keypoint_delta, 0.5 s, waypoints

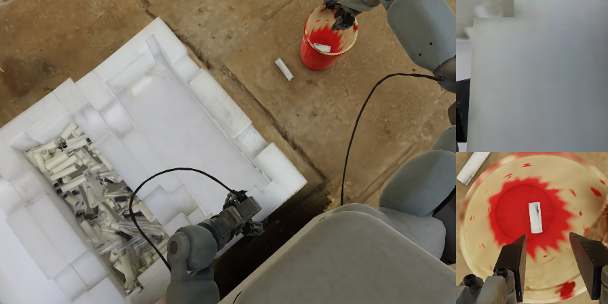R 302 1134 626, -16 98 15, 25 -11 96, 36. L 78 1165 115, 52 76 39, 61 -2 -79, 83. Camera 1331, 0 98 22, 100 0 0

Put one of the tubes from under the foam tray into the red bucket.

R500507458464489474460493507 L489463488497495515510492497
